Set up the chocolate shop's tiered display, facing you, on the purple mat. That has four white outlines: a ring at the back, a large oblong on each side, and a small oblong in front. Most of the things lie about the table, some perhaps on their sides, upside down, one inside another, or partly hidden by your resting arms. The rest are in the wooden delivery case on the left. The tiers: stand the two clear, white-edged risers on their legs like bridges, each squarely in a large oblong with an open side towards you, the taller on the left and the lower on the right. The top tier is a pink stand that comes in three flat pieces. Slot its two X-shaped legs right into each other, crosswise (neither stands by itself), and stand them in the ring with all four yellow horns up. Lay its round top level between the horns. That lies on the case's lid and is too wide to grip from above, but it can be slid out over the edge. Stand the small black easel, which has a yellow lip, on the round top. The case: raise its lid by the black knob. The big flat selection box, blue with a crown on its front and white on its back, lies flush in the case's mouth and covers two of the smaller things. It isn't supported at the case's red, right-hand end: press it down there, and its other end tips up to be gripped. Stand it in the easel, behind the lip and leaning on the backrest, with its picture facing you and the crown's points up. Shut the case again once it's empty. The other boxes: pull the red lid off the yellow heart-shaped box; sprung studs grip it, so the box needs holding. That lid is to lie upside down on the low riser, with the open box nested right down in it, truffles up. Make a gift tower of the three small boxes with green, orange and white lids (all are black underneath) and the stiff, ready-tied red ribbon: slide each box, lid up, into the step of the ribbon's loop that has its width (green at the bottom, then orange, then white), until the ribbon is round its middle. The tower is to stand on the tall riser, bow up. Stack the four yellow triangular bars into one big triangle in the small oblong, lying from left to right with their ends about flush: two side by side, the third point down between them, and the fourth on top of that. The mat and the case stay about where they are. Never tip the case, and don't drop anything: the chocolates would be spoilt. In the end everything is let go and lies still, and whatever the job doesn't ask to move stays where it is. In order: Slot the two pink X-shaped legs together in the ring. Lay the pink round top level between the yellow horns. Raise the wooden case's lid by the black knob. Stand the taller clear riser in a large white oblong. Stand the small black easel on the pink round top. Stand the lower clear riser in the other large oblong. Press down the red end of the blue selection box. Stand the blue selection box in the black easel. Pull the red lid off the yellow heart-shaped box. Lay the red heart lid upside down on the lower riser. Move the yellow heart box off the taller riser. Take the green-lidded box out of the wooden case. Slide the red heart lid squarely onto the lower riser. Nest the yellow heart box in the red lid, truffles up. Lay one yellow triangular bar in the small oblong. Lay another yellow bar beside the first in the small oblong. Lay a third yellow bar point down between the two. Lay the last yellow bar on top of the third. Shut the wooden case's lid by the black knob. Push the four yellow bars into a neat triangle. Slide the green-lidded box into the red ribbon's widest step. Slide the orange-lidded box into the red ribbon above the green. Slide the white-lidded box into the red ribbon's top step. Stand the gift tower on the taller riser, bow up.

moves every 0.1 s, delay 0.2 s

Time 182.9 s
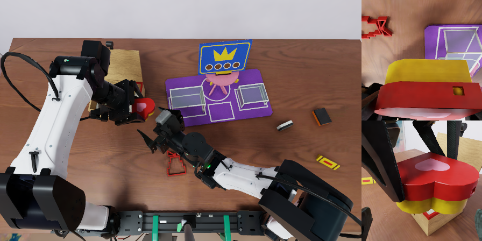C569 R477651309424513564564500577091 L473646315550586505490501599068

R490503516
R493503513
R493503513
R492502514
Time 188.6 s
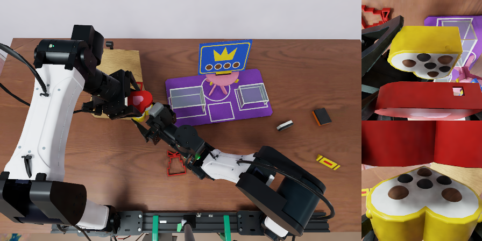C569 R471651315423506564564501577072 L473635315550587505489500599068

R504516499497501496490 L501498500
R503510500498501497490
R502505500
hold
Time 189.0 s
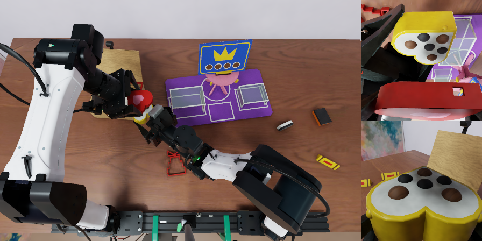C569 R471656315424512564564500577072 L473634315550587505490500599068

hold
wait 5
R513494505501499500490 L498499498500500495490
R526490511501498500490 L497497496500500491490
R534483514502496500490 L497497494501500487490
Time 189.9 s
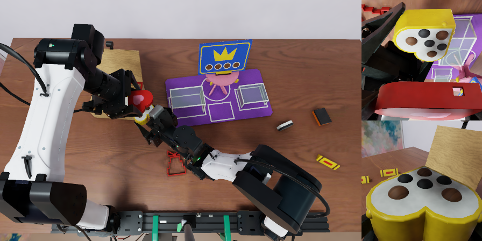C569 R472658315424514564565500576072 L473634315550586505490500599068

R535472514504494502490 L494498492501500485490
R532468511505492503490 L495498491501501484490
R529473508504491502490 L496498492502502484490
R529483507503491502490 L497497492502502483490
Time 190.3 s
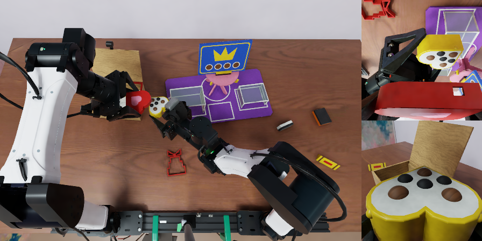C569 R485657321426517565566500575072 L472633314558581506488501599068

R530489506504490502490 L497496491502502482490
R526492504504491501490 L497496492503502483490
R523498504504491501490 L498496493503501483490
R522505504504490501490 L497496492503501483490
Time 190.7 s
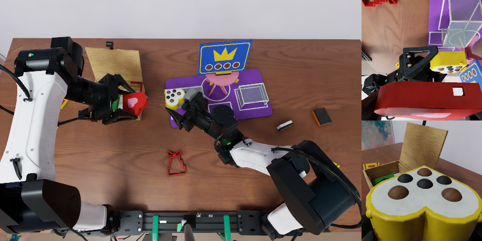C569 R498656327424517563564501577072 L470633312570571506489502599068

R523511505503491501490 L497495492503501483490
R523525504501491499490 L498496495504501488490
R522528503501491499490 L500498498504501492490
R520527503501492499490 L500500499502500494490
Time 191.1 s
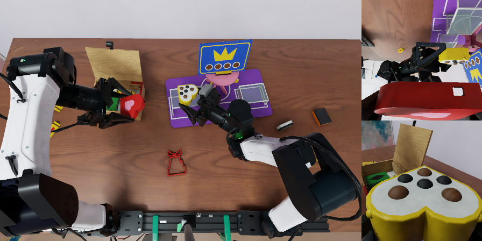C569 R507658331422514561561500579072 L469631310579561507490503599068

R513518500501493499490 L499502498500499496490
R510513499501493500490 L498502498500499496490
R509509500502493500490 L498502499
R510511502502494500490
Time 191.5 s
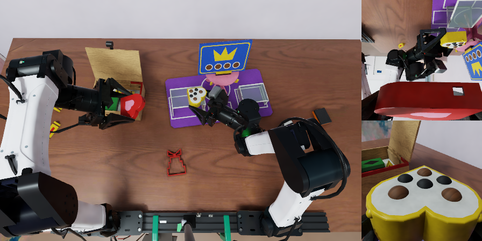C569 R515667333420516558559500581072 L469631310582557507491501600068

R508508503503495500490
R505503503504495501490
R504500504504496501490
R503499505504496501490
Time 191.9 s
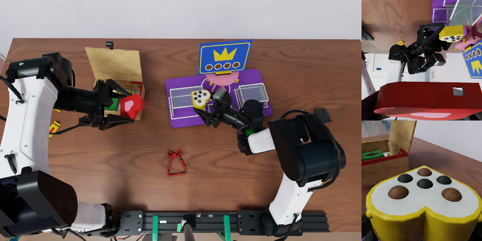C569 R519672333419517556557501582072 L469631310583556508490501600068

R503498506504496501490
R504498507504496501490
R503497507504497500490
R501495506505497500490
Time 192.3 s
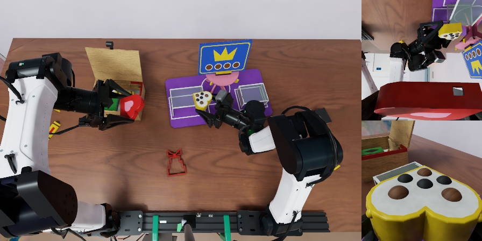C569 R521674334418517555556502583072 L469631310583556508490501600068

R499493505505497501490
R499493505504497501490
R499493506504497501490
R499493506504497501490
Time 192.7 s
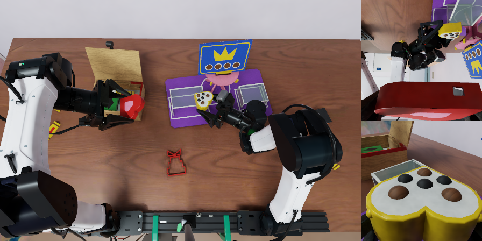C569 R522675334418517554555501583072 L469631310583556508490501600068

R499493506504498501490
R499495503503498500490
R499497501
R499498501
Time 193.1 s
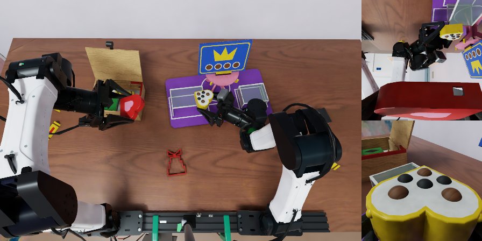C569 R522674335417515554554500584072 L469631310583556508490501600068

hold
hold
hold
hold
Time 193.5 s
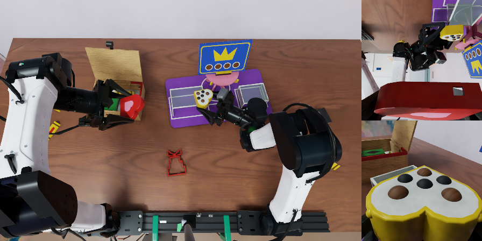C569 R521673335416514553553498585072 L469631310583556508490501600068

R496502503501501500490
R493504505503502500490
R493504505503502500490
R492506503
R491504503502502500490
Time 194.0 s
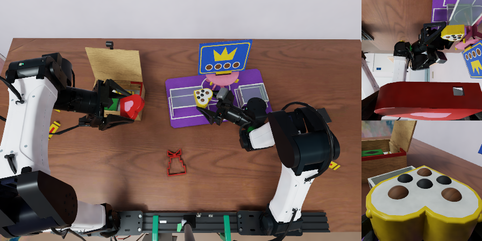C569 R521674336416513553553497585072 L469631310583556508490501600068

R491505504503502500490
R493507503
R496509502
R497506501
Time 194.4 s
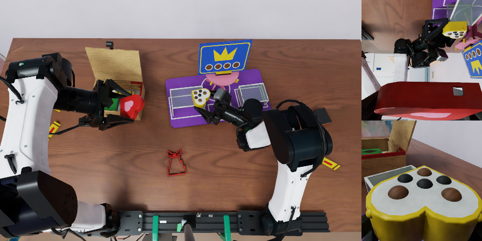C569 R519675337417512554554495584072 L469631310583556508490501600068

R497503500
R496501500
R496501500
R496501500
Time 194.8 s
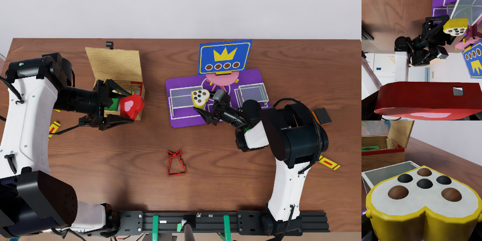C569 R519677337417512554554495584072 L469631310583556508490501600068

R497501500
R497501500
R498501500
hold
hold
